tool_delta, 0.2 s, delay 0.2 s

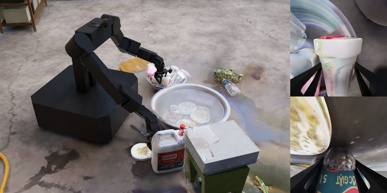R 91 1302 1274, 25 86 -45, 84 4 53, 70. L 141 1210 2002, 17 97 -19, -47 -9 -88, 81. Camera 1331, 0 56 83, 100 0 0

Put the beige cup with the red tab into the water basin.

R498502487500500501459 L501500492500500500459
